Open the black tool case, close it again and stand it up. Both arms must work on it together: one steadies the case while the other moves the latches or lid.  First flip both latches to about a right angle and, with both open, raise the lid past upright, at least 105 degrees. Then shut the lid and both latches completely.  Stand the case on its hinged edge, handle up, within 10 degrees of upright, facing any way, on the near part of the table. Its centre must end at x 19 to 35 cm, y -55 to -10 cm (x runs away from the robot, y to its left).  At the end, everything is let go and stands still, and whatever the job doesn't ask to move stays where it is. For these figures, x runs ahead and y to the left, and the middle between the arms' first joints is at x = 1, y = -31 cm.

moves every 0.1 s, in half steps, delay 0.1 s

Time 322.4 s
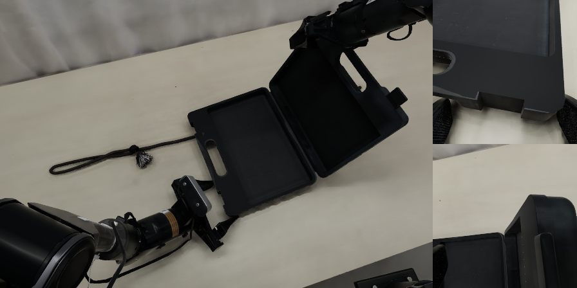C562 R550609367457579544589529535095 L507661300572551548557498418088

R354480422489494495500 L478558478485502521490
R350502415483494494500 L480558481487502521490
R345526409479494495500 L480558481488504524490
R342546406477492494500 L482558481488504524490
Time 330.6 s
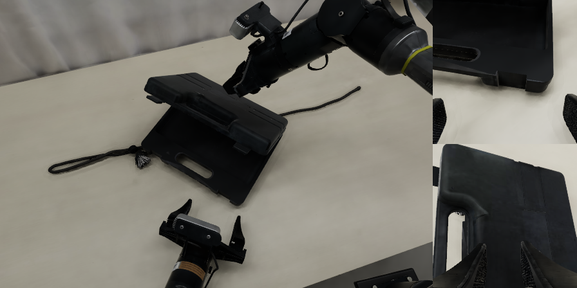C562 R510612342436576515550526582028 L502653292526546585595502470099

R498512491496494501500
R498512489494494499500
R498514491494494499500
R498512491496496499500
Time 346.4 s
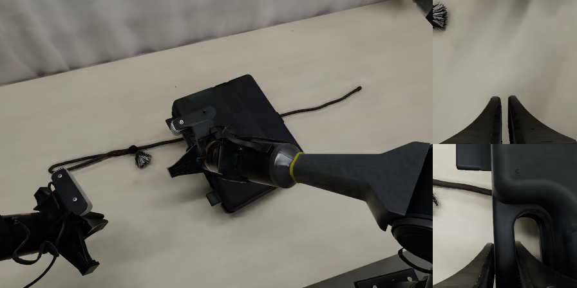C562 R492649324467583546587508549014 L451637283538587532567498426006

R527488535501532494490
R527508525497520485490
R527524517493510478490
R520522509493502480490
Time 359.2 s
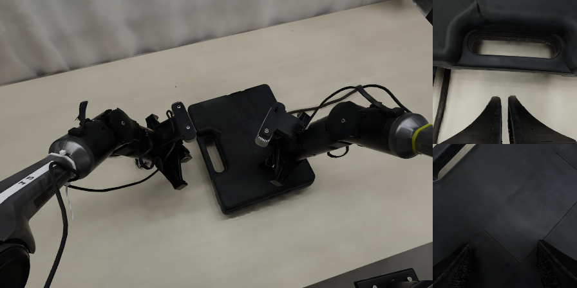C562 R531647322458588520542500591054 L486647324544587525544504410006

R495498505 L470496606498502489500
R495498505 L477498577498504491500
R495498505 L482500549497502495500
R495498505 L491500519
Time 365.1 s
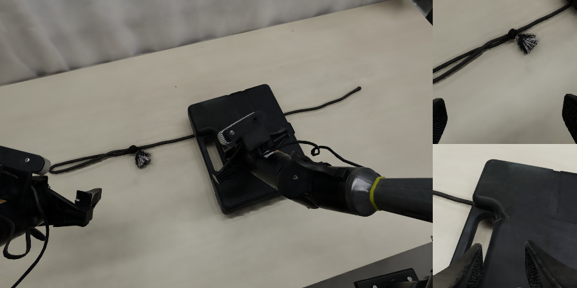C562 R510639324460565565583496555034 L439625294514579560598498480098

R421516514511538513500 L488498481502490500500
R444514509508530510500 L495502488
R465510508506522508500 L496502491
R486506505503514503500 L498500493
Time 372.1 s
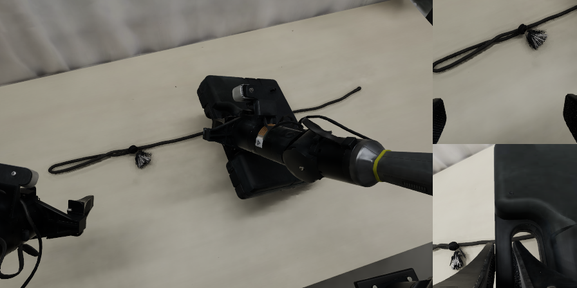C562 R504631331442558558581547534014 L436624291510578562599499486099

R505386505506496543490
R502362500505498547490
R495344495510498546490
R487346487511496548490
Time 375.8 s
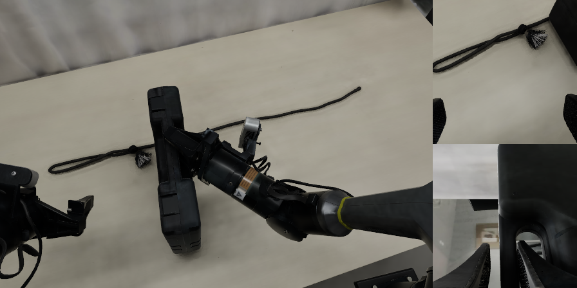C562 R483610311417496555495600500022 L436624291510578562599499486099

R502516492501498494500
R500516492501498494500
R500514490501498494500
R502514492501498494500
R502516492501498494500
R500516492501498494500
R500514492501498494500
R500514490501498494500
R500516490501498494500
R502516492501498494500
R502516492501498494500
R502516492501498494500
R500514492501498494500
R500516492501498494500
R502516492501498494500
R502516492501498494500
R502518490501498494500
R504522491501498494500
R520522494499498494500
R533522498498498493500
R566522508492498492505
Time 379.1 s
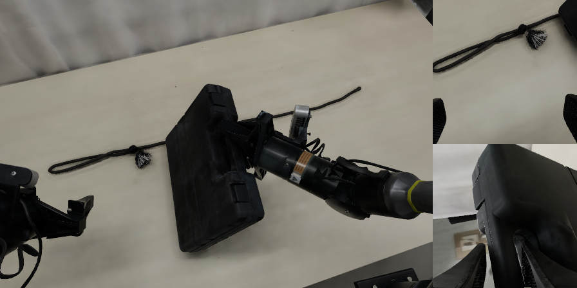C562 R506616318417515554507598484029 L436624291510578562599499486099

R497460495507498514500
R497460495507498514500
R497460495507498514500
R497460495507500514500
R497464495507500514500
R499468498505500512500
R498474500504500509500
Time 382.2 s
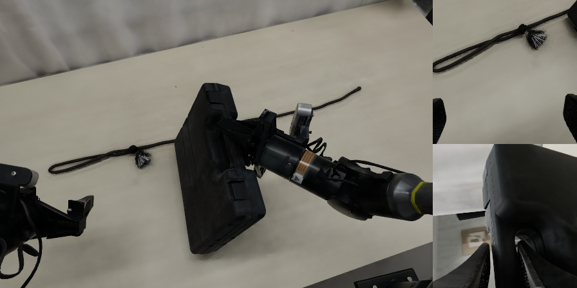C562 R506613317416510554503599487022 L436624291510578562599499486099

R470482495505500505500
R464480497507502506500
R461482499507502506500
R463482501507504506500
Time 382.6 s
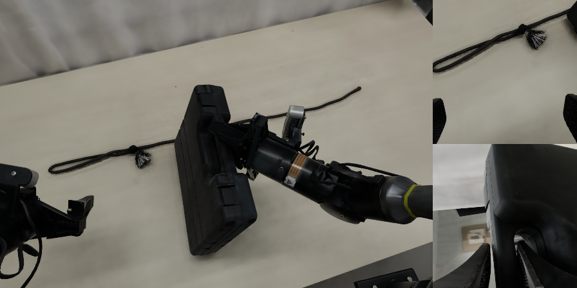C562 R502612315416508553503599489021 L436624291510578562599499486099

R463484501507504504507
R463486501509504504500
R461486501510502502500
R461488499510502502507
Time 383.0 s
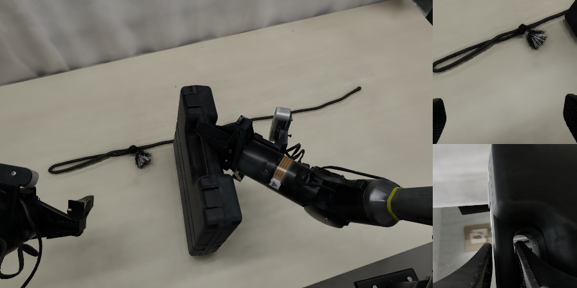C562 R496611314416506553502600491019 L436624291510578562599499486099

R461490499510502502500
R463492499509504504500
R463494499509504504507
R465496500510504502500
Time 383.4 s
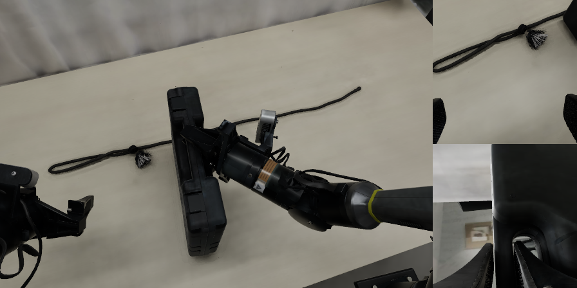C562 R490611313415504553501600495016 L436624291510578562599499486099

R467498500510502502500
R475498502506502501500
R481498504505502503507
R487498503
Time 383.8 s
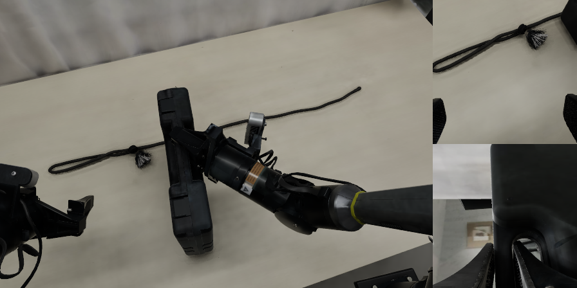C562 R486611312416502554500600498015 L436624291510578562599499486099

R489498502
R492498500
R492498498
R492498498
R492498498
R492498498
R492498498
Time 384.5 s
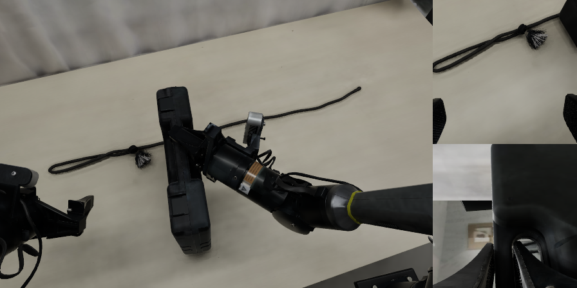C562 R485611313416501554500600498015 L436624291510578562599499486099

R492498498
R494500499
hold
hold
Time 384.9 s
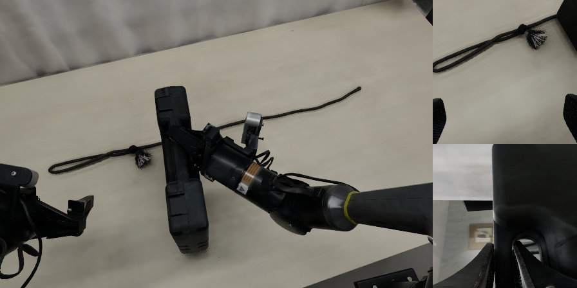C562 R484611313416500555499600499015 L436624291510578562599499486099

hold
R498500500500500498514
R498500500500500498505
hold
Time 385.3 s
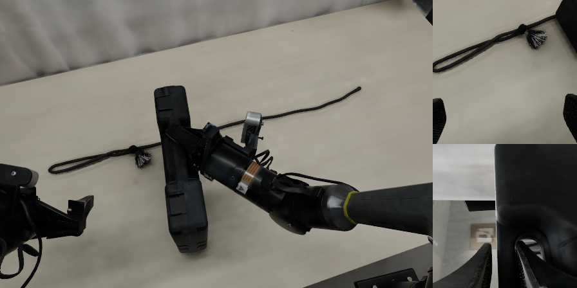C562 R484610313416499555498600500021 L436624291510578562599499486099

R500510498
R500506498
R500506498
R500506498
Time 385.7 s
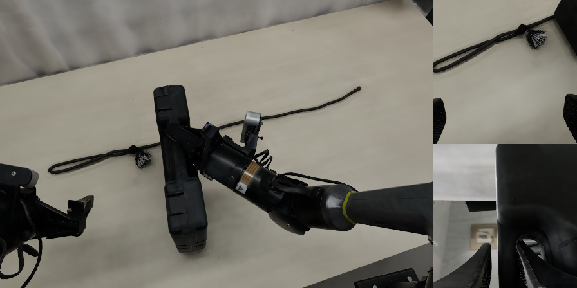C562 R484610313417499555499600500020 L436624291510578562599499486099

R501504494499500498506
R502502490499500498506
R502504490
R502506492
R502508492
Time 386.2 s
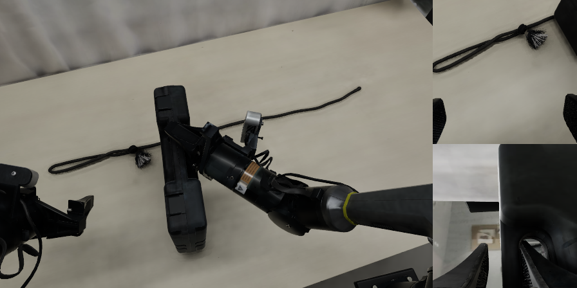C562 R484609313417498556498600500025 L436624291510578562599499486099

R502508492
R502508492
R502508492
R502508492
R502508492
R501508494
R501508494
R501508496
R501508496
R501508496
R501508496
R499512494
R499516496
R499518496
R501522496
R500522498
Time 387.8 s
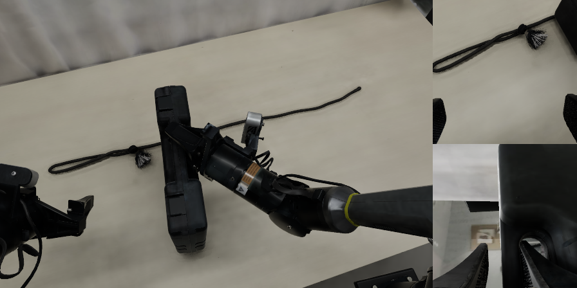C562 R484609313417498556498600501025 L436624291510578562599499486099

R499520498
R499522498
R499522498
R499522498
R499522498
R499522498
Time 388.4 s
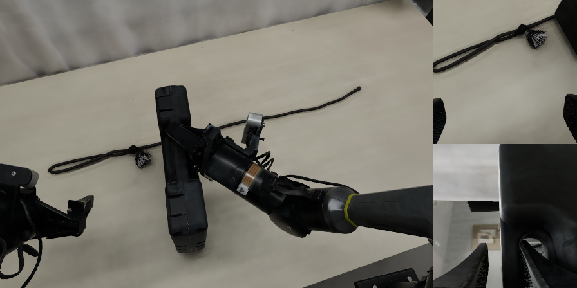C562 R485609313417498556498600501025 L436624291510578562599499486099

R499520498
R497520497
R498518500
R499518498
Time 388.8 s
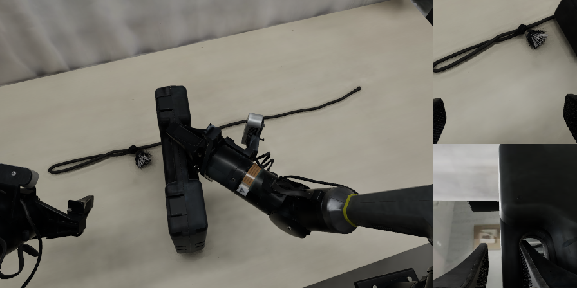C562 R485609313417497556497600501025 L436624291510578562599499486099

R499518498497498495500
R498518500497498495500
R498518500
R498518500
R498518500497498495500
R499518498
R499518498
R499520498497498495500
R499524498497498495500
R499526498497498495500
R499528498499498494500
R498528500500500492500
R498528500498500491500
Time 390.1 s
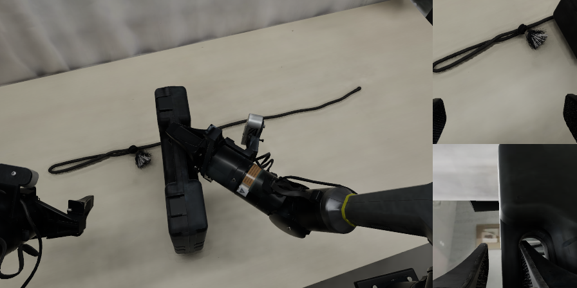C562 R485609313417495555495600500025 L436624291510578562599499486099

R498528500498500491500
R498528500498500491500
R498528500498500491500
R498528500498500491500
R498528500498500491500
R498528500498500491500
R498528500498500491500
R498526500498500489500
R498528500498500489500
R498528500498500489500
R498528500498500489500
R498530500498500489500
R498532500498500489500
R498534500498500489500
R498534500498500491500
R498534500498500489500
R498534500498500489500
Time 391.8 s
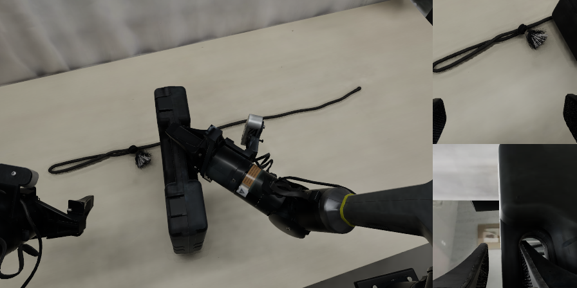C562 R484609313417495555494600501025 L436624291510578562599499486099

R500536500498500489500
R498534500498500489500
R498534500498500489500
R500534500497500487500
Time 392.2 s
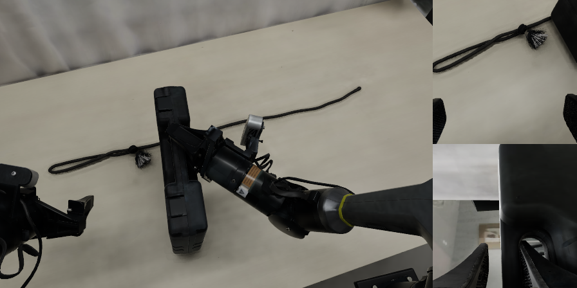C562 R484609313417494555493600501025 L436624291510578562599499486099

R500534500497500487500
R500536500497500487500
R498536500497500487500
R500534500497500487500
R500534500497500487500
R500536500497500487500
R500536500497500487500
R498534500497500487511
R500534500497500487511
R500538502497500487507
R498542501497500485500
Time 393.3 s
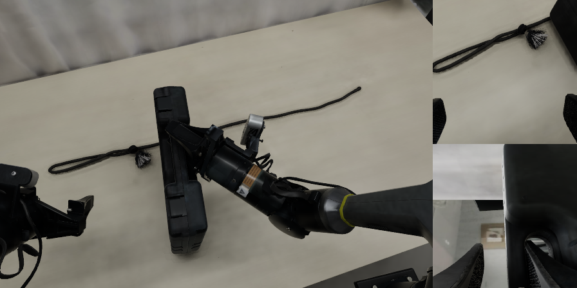C562 R484608312417493555492600501033 L436624291510578562599499486099

R498542501497500485500
R498542501497500485500
R498542501497500485500
R498542501497500485500
R498542501497500485500
R498544501497500485500
R498544501497500485500
R498542501497500485500
R498542501497500485500
R498542501497500485500
R498544501497500485500
R498542501497500485500
R498542501497500485500
R498542501497500485500
R498542501497500485500
R496540501497500485500 L503484497506500501495
R494538501497500485500 L504466493510500500495
R490534500499500485500 L518434486518502502486
R486528497499500485500 L534412477522506503486
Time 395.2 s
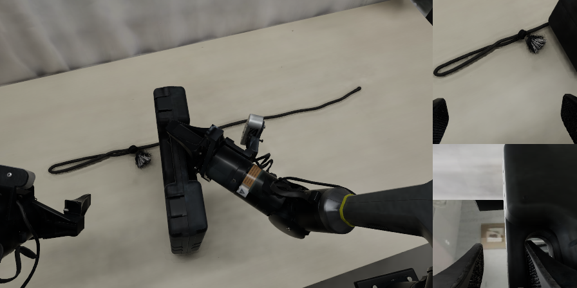C562 R484608312417493555492600501034 L437621290509575565599500486092

R481524495500500484500 L554404472524512502486
R478520497502500484500 L571404472522520501486
R478516497502500484500 L587416474516528500486
R479512495502500484500 L596424476510532500486
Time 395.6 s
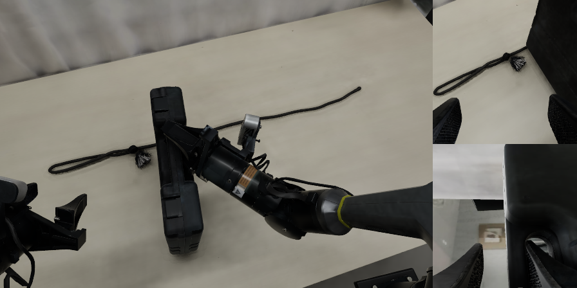C562 R483608312417494555494600502034 L444608286512567573598503481073

R481512495502500482500 L605440476502536499486
R481512493503500480500 L610448477498538500486
R485512494503498478500 L614464480490540500486
R489512493504498476500 L617474485485540503486
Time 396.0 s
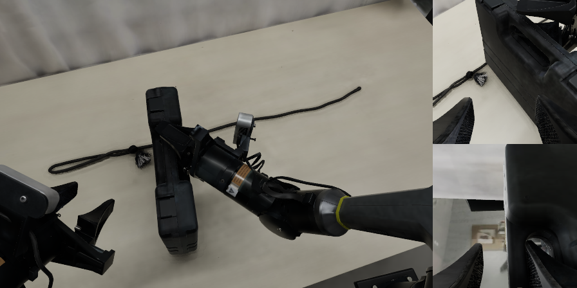C562 R481608312417498556499600503034 L464597281530565570591503458049

R491512494504498476500 L611492494478534507486
R493512494504498476500 L605510501475528510486
R495510495501500478500 L577516504479518511486
R497510497501500480500 L552516506483510510486
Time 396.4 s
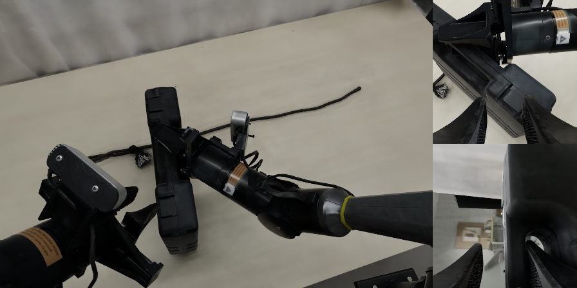C562 R480609311417505555510599506035 L482596280541573555581500441028

R498508500499500485500 L525512506490504508486
R500506502499500487500 L513502507495500503489
R501506502498500491500 L505498505500500502494
R501504502498500493500 L505498505
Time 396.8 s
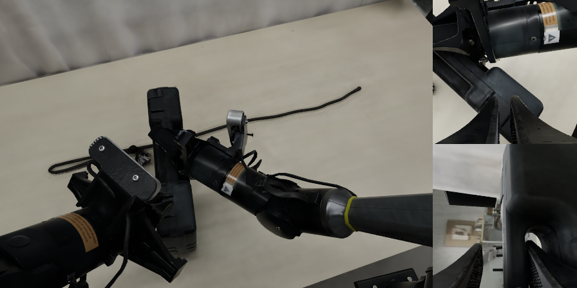C562 R479609311417509555515599507035 L486598280539578549579498439008

R501504502497502495500 L505498505
R501504502497502495500 L503498505
R501504502 L502498507
R501504502 L502498507
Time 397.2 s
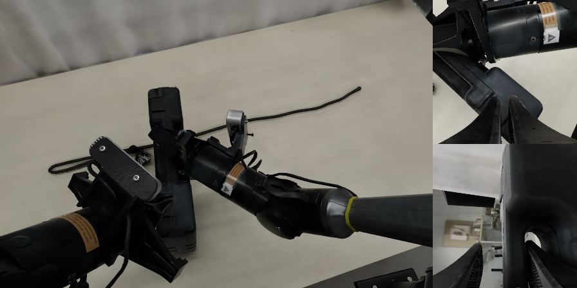C562 R479609311417509555516598507035 L486598280539578549579499439007

L502498507
L502498507
L502498507
L503498505
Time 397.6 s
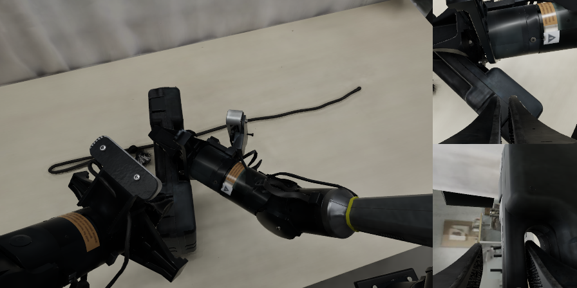C562 R479609311417510555517598507035 L486598280539578549579499439007

hold
hold
hold
hold
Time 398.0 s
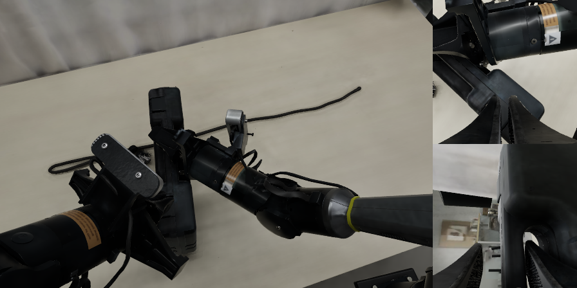C562 R479610311417512555518598506035 L486598281539578549579499439007

hold
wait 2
R500500500 L501504502
R500498498 L501508502
L502518507
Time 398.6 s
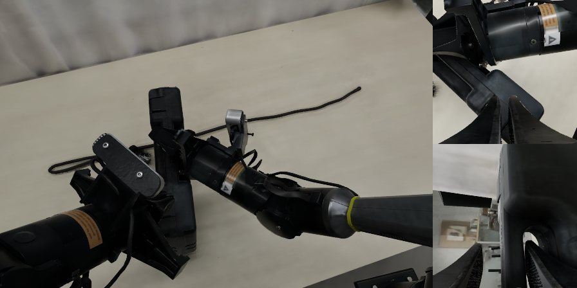C562 R479610311418512555518598506035 L486598281539578549579499439007

L504526509
L505532512
L506534510
L504528507
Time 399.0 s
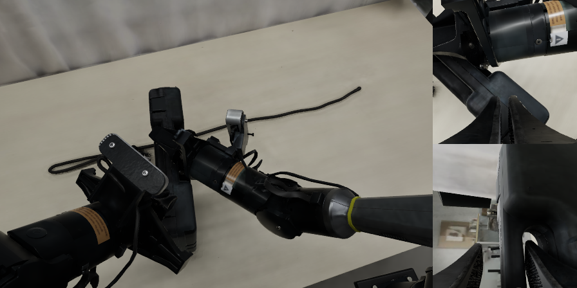C562 R479610311418512555518598506035 L487601283538578550579499439007

L503522503
L502518500
L502518499
L499526494496500501500
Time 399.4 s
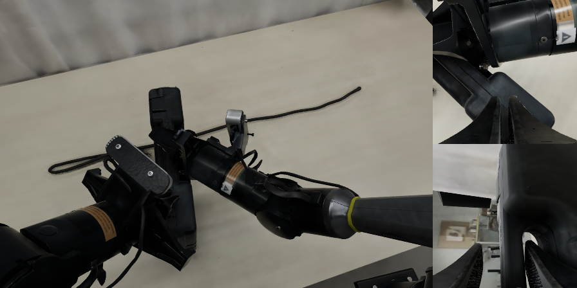C562 R479610311418512555518598506035 L487603283538578550579500439007

L497532487491502504500
L495534485488502505500
L494534482488502505500
L495528485491502504500
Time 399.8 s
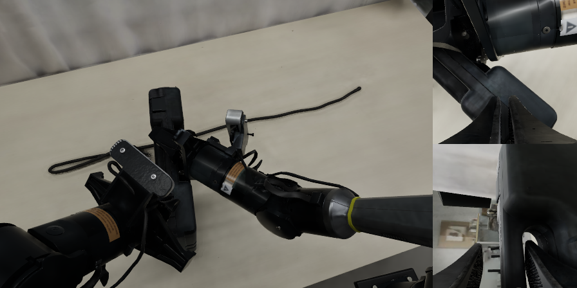C562 R479610311418512555518598506035 L487606283538579548579499439007

L497520489493502502500
L497520489493502502500
L497520489493502502500
L497520489491500502500
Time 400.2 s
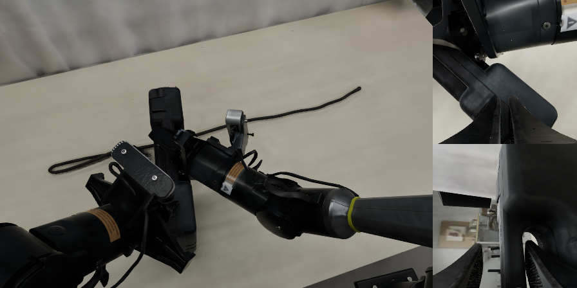C562 R479610311418512555518598506035 L487607282537580547579499439007

L497520489491500502500
L497520489491500502500
L497520489493500502500
L497520489493500502500
L497520489491500502500
L497520489491500502500
L497520489493500502500
L497520489493500502500
L492534482486502507500
R499500498 L488548474481502512500
R502500499 L490546475481502512500
R505500497 L489542477483502510500
R511500497 L491538477484502508500
R517500498 L489538479484500508500
R523500497 L489538479486500509500
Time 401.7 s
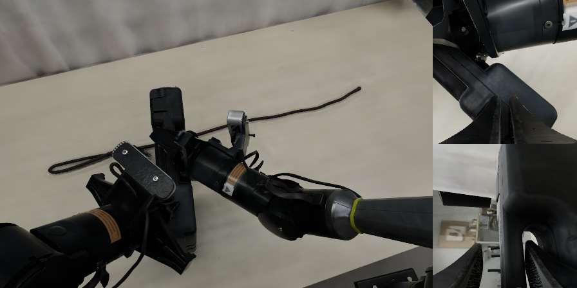C562 R480610310418512555518598505035 L487607282537580547579500438007

R527500498 L489536479486500509500
R537498501 L489536479486500507500
R545496503 L488538481486500507500
R556490505 L489538479484502506500
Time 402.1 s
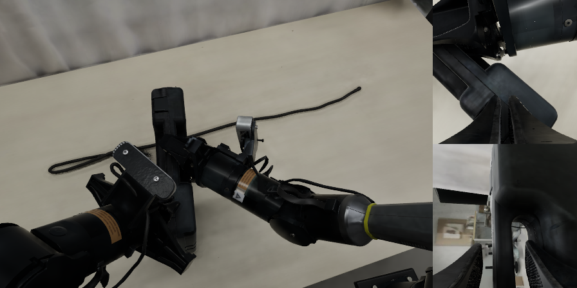C562 R483611308417514554520598505035 L487607282537580547579500438007

R568484508503504505500 L489540479484502508500
R569478511504504507500 L489540479484500508500
R567474512504504509500 L489538479484500506500
R554468513505504512500 L491526486491500504500
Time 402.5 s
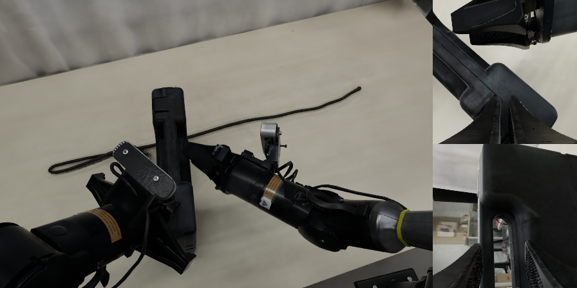C562 R494614305417518553523597504035 L487607282537580547579500438007

R542466512505504512500 L494514490495500503500
R525466514505504512500 L497506497498500500500
R515468516505504512500 L500500502500500498500
R508468518505506512500 L498492500
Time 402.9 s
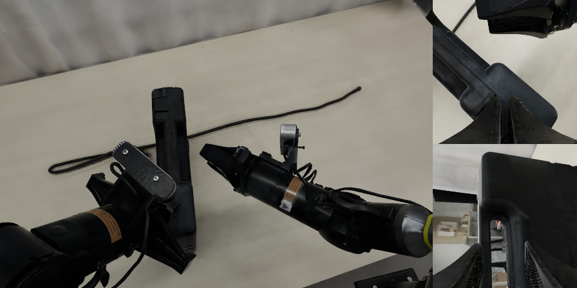C562 R500613305417518553523597504035 L487607282537580547579500438007

R506468518505506512500 L498486500
R506468518505506512500 L493468496
R506468518505506512500 L485452494
R504468517505506512500 L472448489
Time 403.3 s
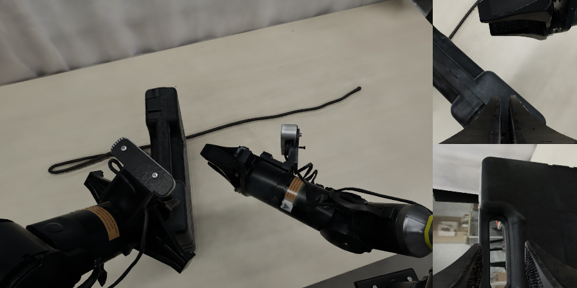C562 R500613305417518552523597504035 L487605282537581546579500438007

R506470518505506512500 L461448484
R506470518506506510500 L456456479
R504470517506506510500 L456466479
R504470517506504510500 L465476481
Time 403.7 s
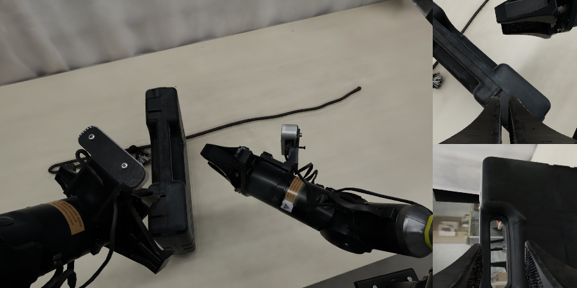C562 R500613305417517552523597504035 L482598281536581546579499439007

R506470520506504510500 L475482486
R504470517506506510500 L488488489
R504470517506506510500 L496490493
R504470519506506510500 L499490494
